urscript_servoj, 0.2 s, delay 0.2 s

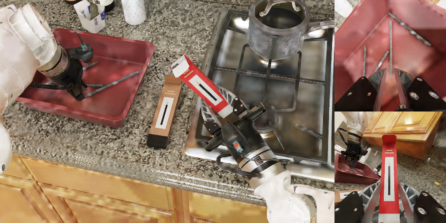R joints -16 -38 -22 -107 32 -16 -50, 556 -31 143, 82 53 20, 36 -76 53, 37. L joints -20 -66 62 -39 -77 20 -55, 655 294 53, 33 -13 -94, -82 -53 -21, 17. Camera -13 -19 839, 60 9 -79, 6 -100 -7
servoj([-0.2821, -0.6685, -0.3791, -1.8691, 0.5537, -0.2875, -0.8640]) # right
rq_move(145) # right
servoj([-0.3532, -1.1463, 1.0753, -0.6767, -1.3496, 0.3521, -0.9562]) # left
rq_move(206) # left

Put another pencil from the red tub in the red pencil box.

rq_move(185) # right
servoj([-0.3353, -1.1496, 1.0731, -0.6534, -1.3528, 0.3456, -0.9594]) # left
rq_move(204) # left
